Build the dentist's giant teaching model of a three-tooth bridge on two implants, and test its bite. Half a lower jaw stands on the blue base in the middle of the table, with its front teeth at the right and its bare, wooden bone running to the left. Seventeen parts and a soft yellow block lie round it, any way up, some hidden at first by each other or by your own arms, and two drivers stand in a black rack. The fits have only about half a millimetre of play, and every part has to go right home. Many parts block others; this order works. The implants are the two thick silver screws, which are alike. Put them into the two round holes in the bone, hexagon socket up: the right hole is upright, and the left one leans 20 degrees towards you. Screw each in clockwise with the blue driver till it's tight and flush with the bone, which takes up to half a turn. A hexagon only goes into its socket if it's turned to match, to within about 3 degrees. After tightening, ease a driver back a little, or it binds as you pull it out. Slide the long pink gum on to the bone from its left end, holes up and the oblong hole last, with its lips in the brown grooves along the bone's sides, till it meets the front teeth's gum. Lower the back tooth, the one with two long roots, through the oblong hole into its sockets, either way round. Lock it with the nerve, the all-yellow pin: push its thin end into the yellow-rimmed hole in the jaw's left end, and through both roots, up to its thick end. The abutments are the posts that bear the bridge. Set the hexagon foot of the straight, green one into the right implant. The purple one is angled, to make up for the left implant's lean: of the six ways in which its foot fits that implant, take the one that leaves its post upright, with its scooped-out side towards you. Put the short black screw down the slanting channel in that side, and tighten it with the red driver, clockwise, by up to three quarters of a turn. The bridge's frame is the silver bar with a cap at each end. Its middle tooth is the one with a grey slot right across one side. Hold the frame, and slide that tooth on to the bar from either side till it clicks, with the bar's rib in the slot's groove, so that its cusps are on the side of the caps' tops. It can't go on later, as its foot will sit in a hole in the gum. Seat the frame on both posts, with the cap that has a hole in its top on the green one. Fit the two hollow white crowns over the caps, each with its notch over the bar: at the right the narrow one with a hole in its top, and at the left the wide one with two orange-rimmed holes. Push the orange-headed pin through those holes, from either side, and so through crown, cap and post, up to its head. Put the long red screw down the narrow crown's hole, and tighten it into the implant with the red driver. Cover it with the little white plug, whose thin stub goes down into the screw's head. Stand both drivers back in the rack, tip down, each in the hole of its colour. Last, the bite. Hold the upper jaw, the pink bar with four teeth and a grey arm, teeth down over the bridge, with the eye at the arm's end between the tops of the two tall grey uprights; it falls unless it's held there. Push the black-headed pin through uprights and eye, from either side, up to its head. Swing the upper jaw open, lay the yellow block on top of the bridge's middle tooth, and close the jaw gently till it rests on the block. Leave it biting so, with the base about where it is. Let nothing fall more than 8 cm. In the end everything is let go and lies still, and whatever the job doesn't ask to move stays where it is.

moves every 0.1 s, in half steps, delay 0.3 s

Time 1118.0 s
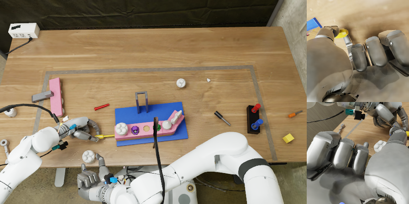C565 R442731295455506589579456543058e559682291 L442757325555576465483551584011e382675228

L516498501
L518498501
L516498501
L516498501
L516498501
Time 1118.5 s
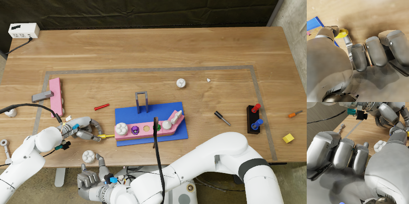C565 R442731295455506589579456543058e559682291 L445757325555576465483551584011e382676228

L516498501
L516498501
L518498501
L516498501
L516498501
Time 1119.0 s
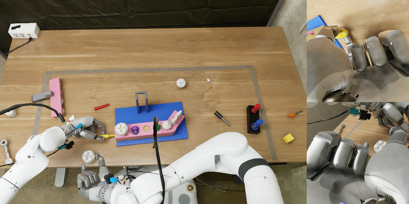C565 R442731295455506589579456543058e559682291 L448757326555576465483551584011e383677229

L518498501
L516498501
L516498501
L518498501
L500500500
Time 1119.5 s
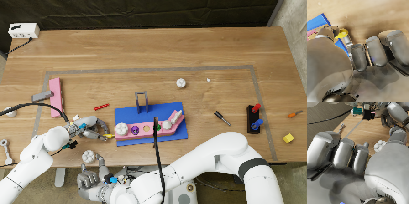C565 R442731295455506589579456543058e559682291 L451757326555576465483551584011e384678230

L500500500
hold
hold
hold
L506500500
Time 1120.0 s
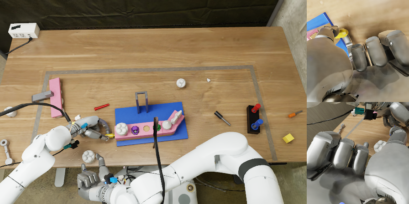C565 R442731295455506589579456543058e559682291 L453757326555576465483551584011e385679230

L512500501
L514500501
L510500501
L508500500
L506500500
L504500500
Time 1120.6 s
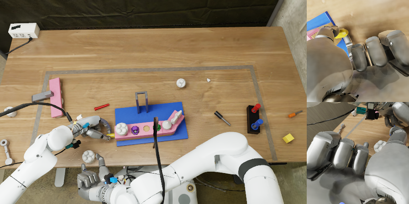C565 R442731295455506589579456543058e559682291 L454757326555576465483551584011e385680231

L500500500
hold
L500500498
hold
R511484511493508510500 L500500498500500500519
R523468521487514519500 L500500498500500500519
R542454538480520529500 L500500500500500500512
R555450549474524533500
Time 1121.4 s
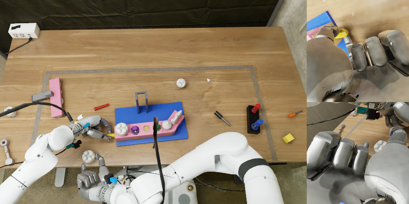C565 R442731295455506589579456543058e559682291 L455757326555576465483551584011e385680231

R573448562472528537500 L496496500
R582446572470530542500 L496492502
R596456579468532542500 L492486506
R604462586468532540500 L490482505
R609472588468532540500 L485470511
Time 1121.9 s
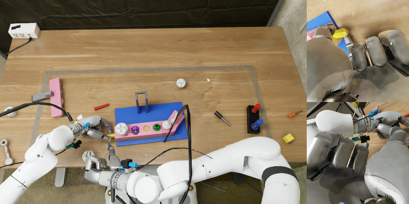C565 R452719303468514594593487534058e580682287 L455756326555576464483551584024e385680231

R613478592468532540500 L481464513
R617490592468532540500 L476470507514498507500
R619496596470534540500 L472480499523498511500
R617510594468534538500 L463488478531500518500
R615516594468532538500 L453488471537500524500
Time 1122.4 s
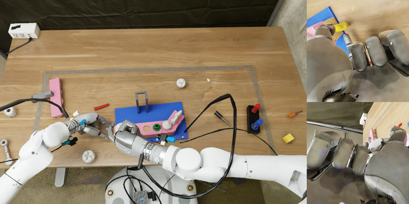C565 R478708325484535592593537502058e610673269 L452750328554577466483550585024e383676230

R613526594468530538500 L440484461542502530500
R611532594468530540500 L431484450544506532500e485436413
R607542592470532540500e505508482 L419488440540510538524e500462394
R601550590470532540500e497518490 L405486435540508538524
R594566583468530540500 L385484432540512544511
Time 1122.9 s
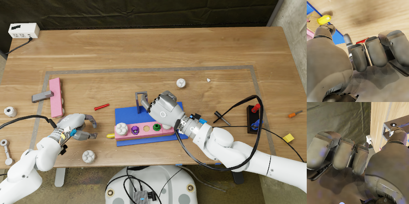C565 R505710349490557581568564463058e620666258 L439743327538593498476512596024e377662217

R588572583468530540500 L376484429536516546500e523476375
R574580578468528540500 L368494431526518543500e524472397
R566586572470528540500 L363490439522520543500
R551584559474524535500 L359492444514522547500
R539578548478520529500 L359496446506524546500
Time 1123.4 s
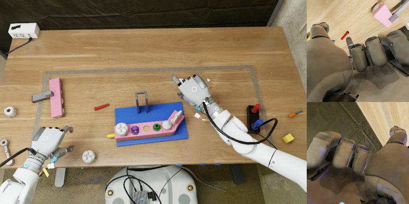C565 R529724371484574565527566430058e618670258 L416736316504595532495469595046e379655192

R514562533487512515500 L360502452498528544500
R499552524496504504500 L358508454490528544500
R489528511 L364520463480526541500
R496510504 L371528469472524539500
L397534480470520532500e481490563
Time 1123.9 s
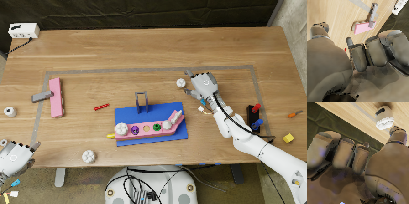C565 R539742383476580554499556417058e611679263 L387735304479588542528464589046e381647183

L416538490471516524500e484500567
L450540503483508513500
L473540515
L494530506
L498514500
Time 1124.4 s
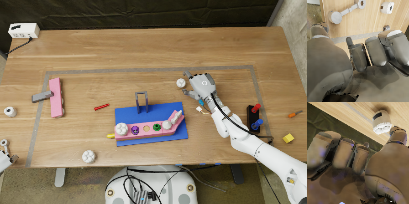C565 R538745385475581554498555417058e608681264 L357744296458587528554499584046e376642196

hold
hold
hold
hold
R496514508498492498500 L500518506
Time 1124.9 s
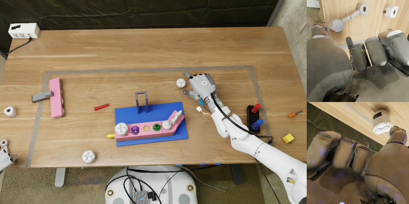C565 R538745385475581554499555417058e607682265 L355749297458587527554500584046e375643202

R491530518494484496500 L497536512500498498500
R495538524496492498500 L494544508
R497536524 L488544503e500522530
R491534512 L488536501e501524520
R492528506 L492524508
R496516504 L495510510
R498508502 L498504504
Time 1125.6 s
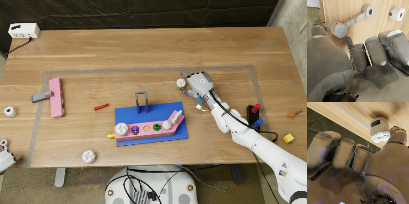C565 R536752389472582551505554416058e603683269 L353757298458587526553500585047e375645208

R500504500498500500460 L500502500500500502460
R500502498498500500460 L500502500500500502460
R500502498500500498466 L502500498500500500477
R500502500500500500465 L500500498500500500477
R502504498498500500465 L500500498500500500477
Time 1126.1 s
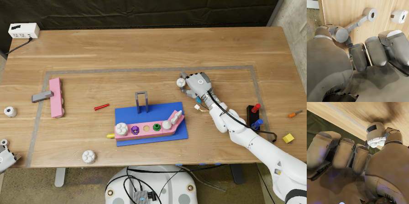C565 R535754390472582550505553416038e600685270 L352759300458587527553500585027e375647211

R502504498
hold
R500498500 L500496498
R500494500 L500492500
R502484500 L500482502
R502476500 L502474502e504518468
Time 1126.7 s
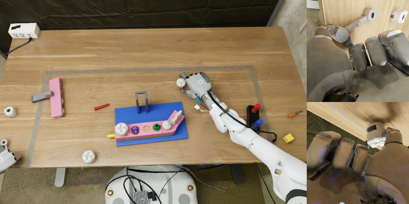C565 R535754389472582550505553415038e601684270 L352759300458587527553500585027e375647210

R504462502 L502462502e504520460
R502452504 L501446512
R502468504 L499458518
R502486502 L498482508
hold
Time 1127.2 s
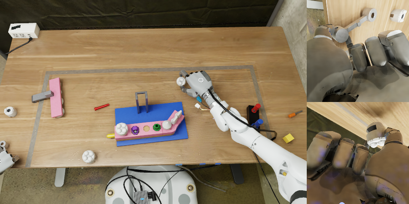C565 R535749389473583549505552415038e603682269 L352754298458587525554501584027e376649204

hold
hold
hold
hold
hold
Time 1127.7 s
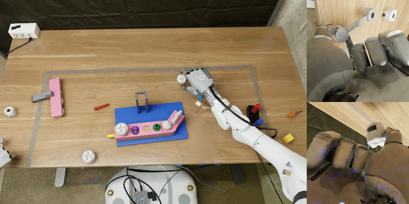C565 R535746389472582550505553415039e606680269 L352750300458587527553500585027e376649201

R493486482496488496490 L524488507505498510490
R486472465492476492490 L545474514513494521490
R481448445491470487490 L579456524523492523490
R478434431491466483490 L595448527527490525490
R471422412491462483490 L619444530531490524490
R471416404489462483490 L632444533533490520490
R469410402489462485490 L642450534533494512490e530546466
R467406406491464485490 L642450536534496508490e525554485
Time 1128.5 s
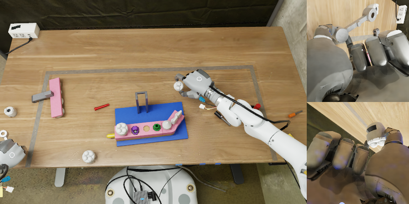C565 R529737374471589534531543415039e614670267 L365741305437569535546498589027e381652186

R463406410491464485490 L638450539532500504490
R457404412491462485490 L640454540530506500490
R448400425491460485490 L636456539528512498490
R443396437491458485490e471492557 L636456541526518497490
R440404469493462488490e452502580 L632456541522526499490
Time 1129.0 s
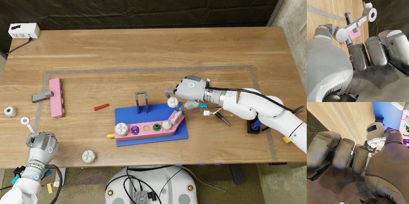C565 R520718347476596512563525427039e620656265 L396727314427548549544478587027e386662181

R440418497493468490490 L630454543520530501490
R451446523496482494490 L630454543518538505490
R460464540502494500490 L630452543516546507490
R481484527 L622454543511554511490
R492494508 L616456542507558514490
